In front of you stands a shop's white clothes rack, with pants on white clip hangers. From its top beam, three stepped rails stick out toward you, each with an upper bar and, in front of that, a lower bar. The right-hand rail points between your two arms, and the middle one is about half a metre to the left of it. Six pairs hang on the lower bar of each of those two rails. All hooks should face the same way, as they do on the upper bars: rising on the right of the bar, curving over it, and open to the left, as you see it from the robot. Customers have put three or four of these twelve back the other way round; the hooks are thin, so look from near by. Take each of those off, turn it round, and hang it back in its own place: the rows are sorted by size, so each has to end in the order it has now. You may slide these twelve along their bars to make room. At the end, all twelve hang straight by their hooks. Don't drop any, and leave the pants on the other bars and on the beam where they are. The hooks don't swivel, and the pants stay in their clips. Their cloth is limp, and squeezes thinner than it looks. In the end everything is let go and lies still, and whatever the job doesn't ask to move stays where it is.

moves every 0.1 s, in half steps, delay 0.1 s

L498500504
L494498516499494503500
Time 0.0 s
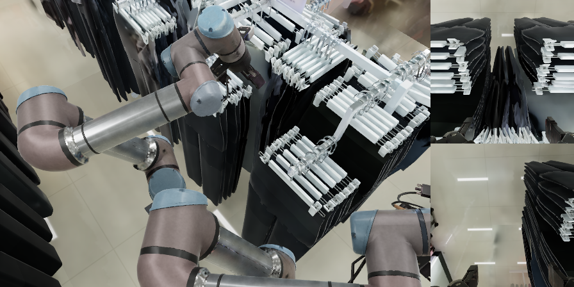C557 R622692310538588528438502578087 L528690433537588529439499579087

L484496534497488507500
L471494559493480511500
L456494584491470515500
L437494611486462519500
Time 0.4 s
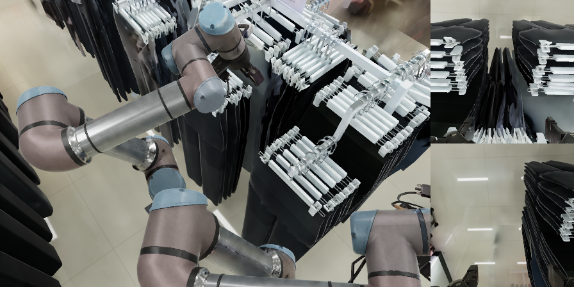C557 R622692310538588528438502578087 L527690436534589530436499576087

L418496632482454521500
L394500654477446524500
L367504672473440524500
L339512683468434525500
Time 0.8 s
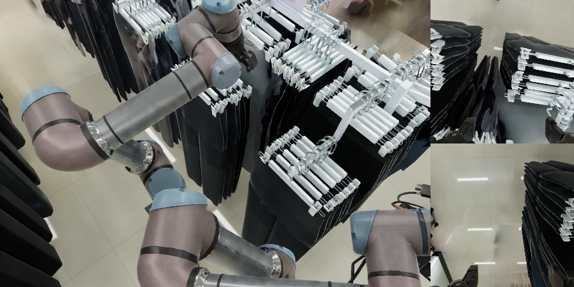C557 R622692310538588528438502578087 L518689451521594529423497564087

L305520690465430522500
L341518645471444518500
L314526644469442515500
L284534641465438512500
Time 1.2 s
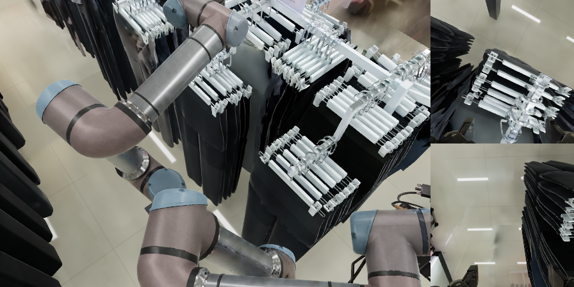C557 R622692310538588528438502578087 L498691472505598520409496541087

L323530610472450508500
L283540609467444507500
L247550601463438505500
L291542578471450502500
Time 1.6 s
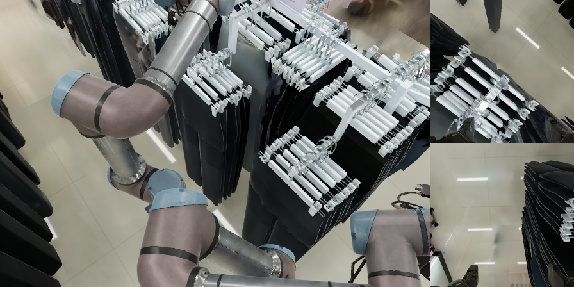C557 R622692310538588528438502578087 L475695487497600507402496520087

L251554570467442500500
L220564552465438496500
L272554536472450497500
L239564518468444494500
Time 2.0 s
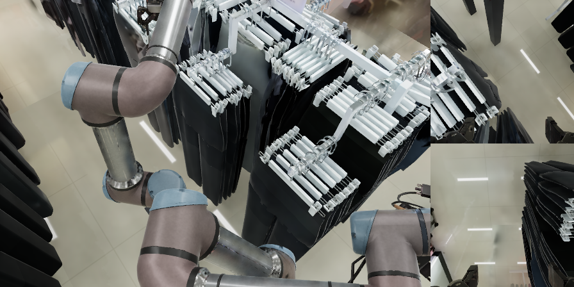C557 R622692310538588528438502578087 L446701497497600492400496496087

L307550506478460495500
L273560492474454493500
L245570472472448489500
L290558472477458491500
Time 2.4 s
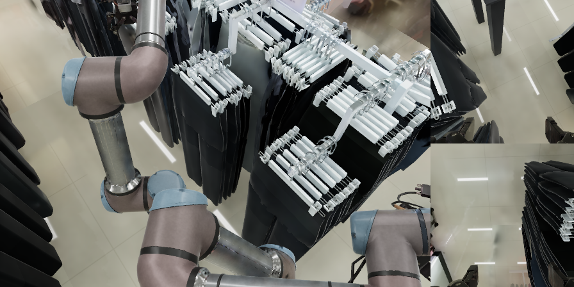C557 R622692310538588528438502578087 L418708498501598481403497477087

L271568453475452487500
L268572436477452486500
L317558443483462487500
L312562432483460487500
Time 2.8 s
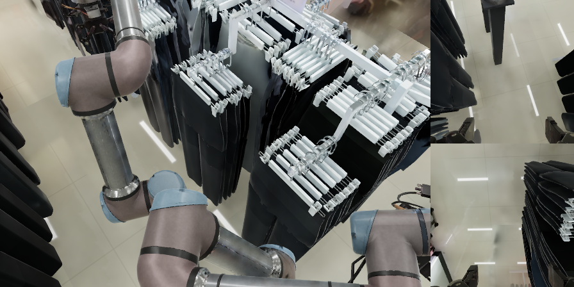C557 R622692310538588528438502578087 L391715493511595472409498459087

L323560423484462486500
L331560420484464486500
L352554423487468487500
L388542438489476490500
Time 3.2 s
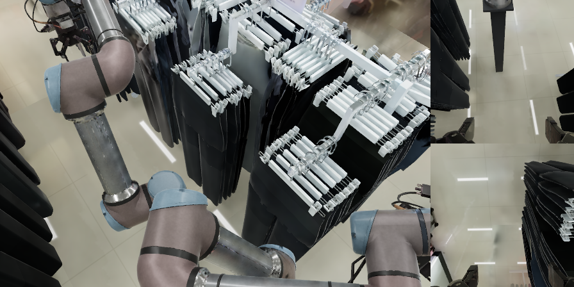C557 R622692310538588528438502578087 L369722485520593468417499445087

L428528458494484494500
L458518475498490497500
L478510488499494498500
L489506493
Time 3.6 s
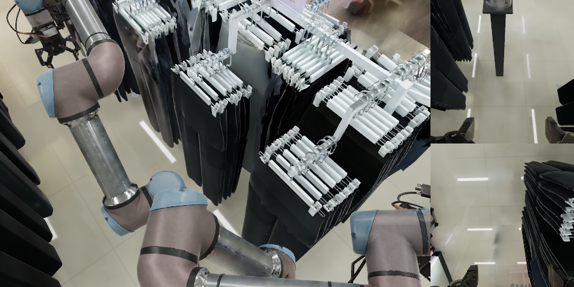C557 R622692310538588528438502578087 L359726479526591467421500438087

L493504497
hold
hold
hold
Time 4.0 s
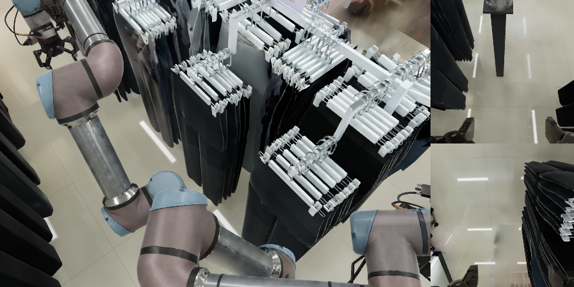C557 R622692310538588528438502578087 L358727478526591467422500437087

hold
R499498503498498501500
R499496513498492504500
R496490531494484509500
R495486553489474512500
R492482576483462518500
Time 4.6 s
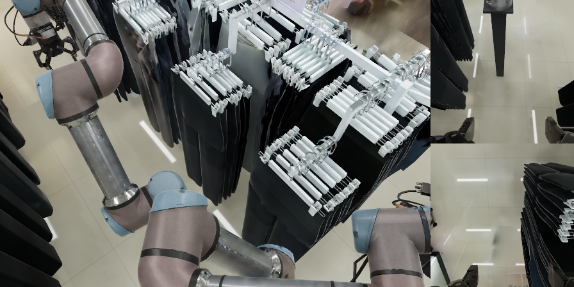C557 R622691312536589528436502577087 L358727478526591467422500437087

R486480601476452522500
R480478626468440525500
R473482652462432526500
R462486676457422525500
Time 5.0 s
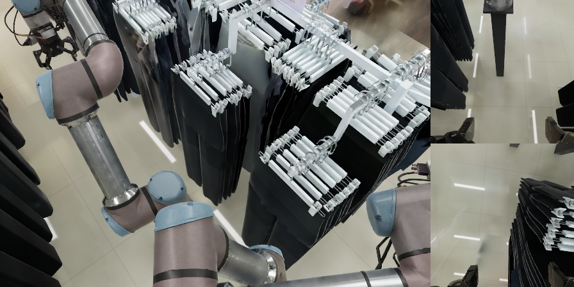C557 R621689323523594526422502563087 L358727478526591467422500437087

R448492699450416522500
R429502720446410520500
R406510737443404515500
R420512688456426509500
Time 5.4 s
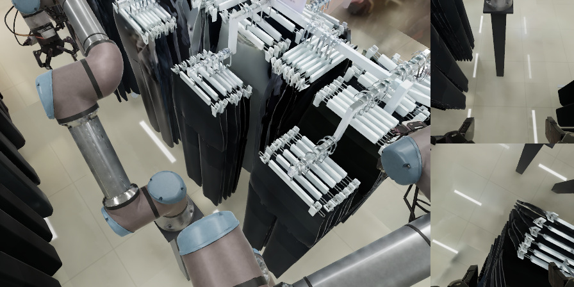C557 R615687345507599512406502533087 L358727478526591467422500437087

R400520693454424506500
R378528700453422501500
R349538714450414499500
R372532668460432497500
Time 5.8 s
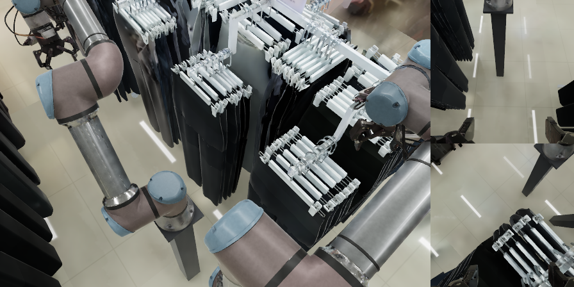C557 R604689369503600493400503500087 L358727478526591467422500437087

R352540670461430494500
R336544660461430491500
R317550660462428489500
R308552650464428487500
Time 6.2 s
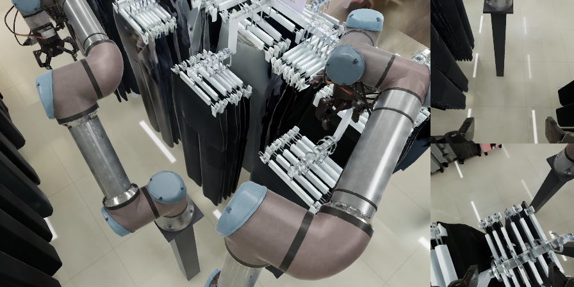C557 R586694391509597478405502470087 L358727478526591467422500437087

R317550630468434487500
R340544603474446488500
R378534573480460491500
R420524546487474494500
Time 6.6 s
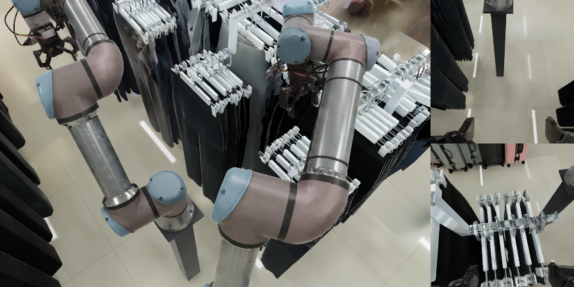C557 R565699407521593469417501445087 L358727478526591467422500437087

R452514525492484495500
R475508513496492498500
R488504507
R495504503
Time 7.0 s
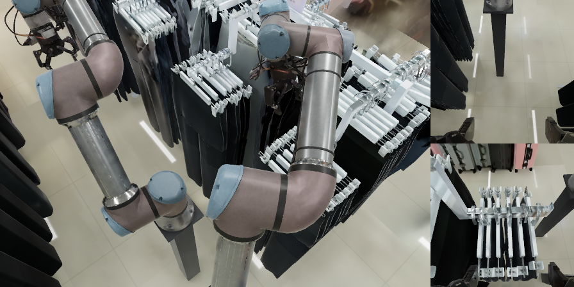C557 R558702411526591467421500438087 L358727478526591467422500437087

R497502502
hold
hold
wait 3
R499508491500500500460
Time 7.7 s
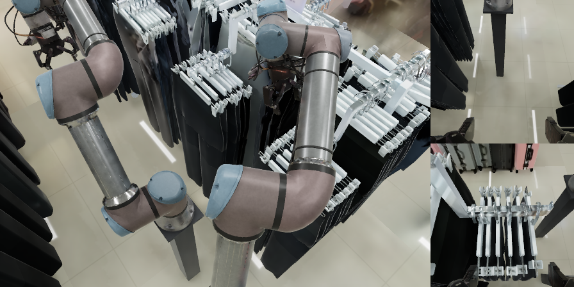C557 R557702411526591467422500438087 L358727478526591467422500437087

R497518483500500500460
R493526478500500500460
R492528472
R491532470502500499460
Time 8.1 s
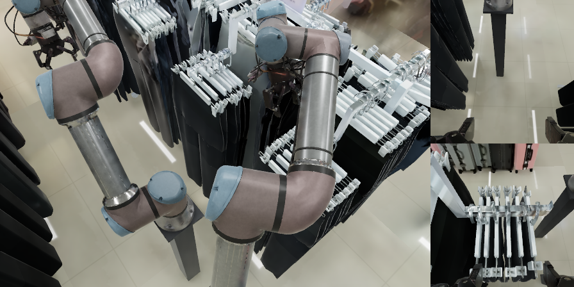C557 R557704410526590466422499438070 L358727478526591467422500437087

R490534469502500499468
R489534467502500499482
R489534467500502500482
R490536466500502500488
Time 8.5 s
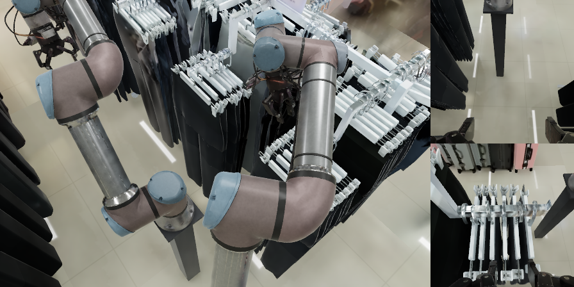C557 R556708406526590467422500438037 L358727478526591467422500437087

R491536468
R491538468
R492538469
R492538469
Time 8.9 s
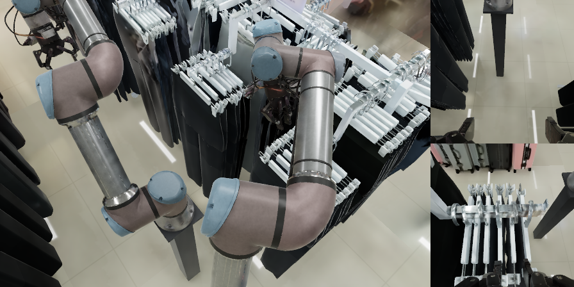C557 R555713403526590466422500438030 L358727478526591467422500437087

R492538469
R492538469
R492538469
R493538471
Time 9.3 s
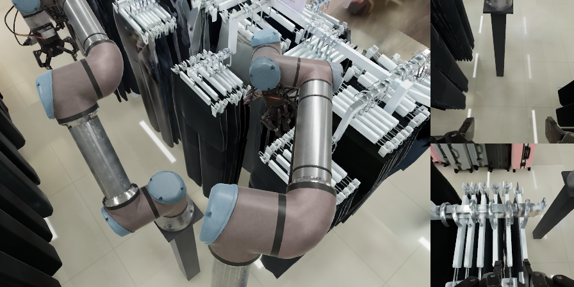C557 R554717399526590466421500438030 L358727478526591467422500437087

R495538470
R496538472
R496540472
R498540471
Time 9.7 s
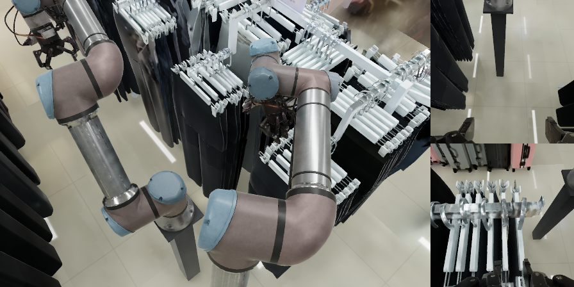C557 R553722396526590466421500438030 L358727478526591467422500437087

R498540471
R499540472
R499538472
R501530478
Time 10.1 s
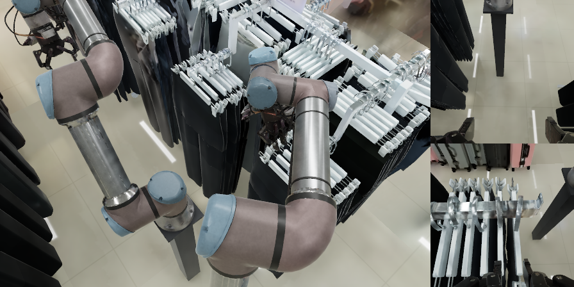C557 R553727392526590466421500438030 L358727478526591467422500437087

R502528480
R503526482
R501526483
R502526485
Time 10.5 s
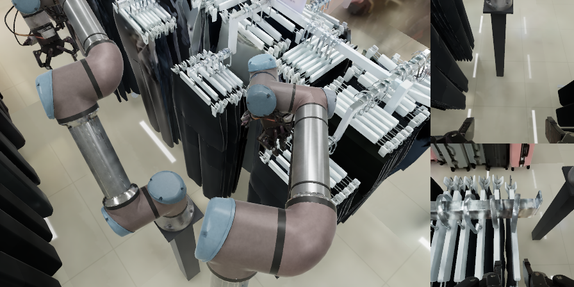C557 R553731390526590466421500438030 L358727478526591467422500437087

R502524485
R503522486
R503520486
R504518488
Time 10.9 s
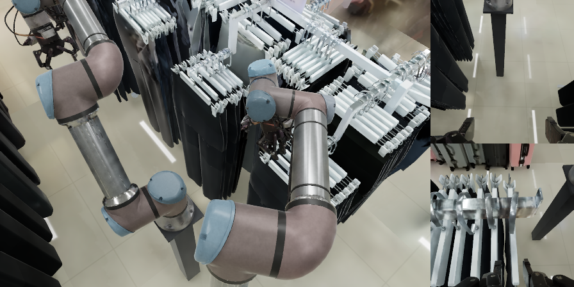C557 R553734388526590466421500438030 L358727478526591467422500437087

R502516489
R502514489
R502512492
R502512492
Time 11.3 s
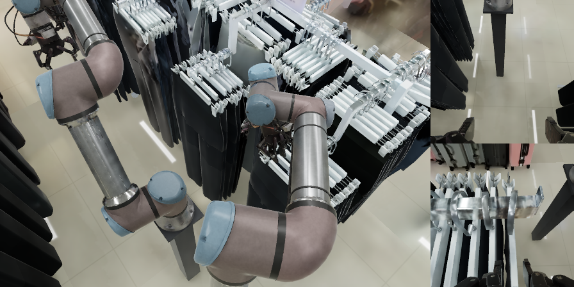C557 R553736387526590466421500438030 L358727478526591467422500437087

R503510493
R503508493
R503508493
R503506493
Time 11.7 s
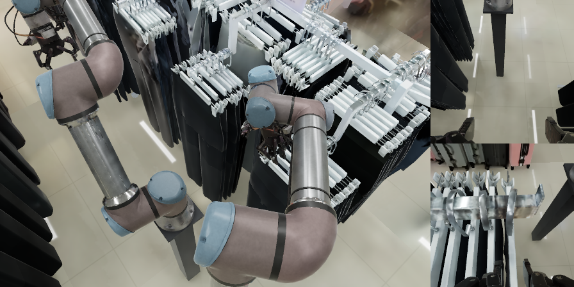C557 R553738386526590466421500438030 L358727478526591467422500437087

R501506494
R501506494
R501506494
R501506494
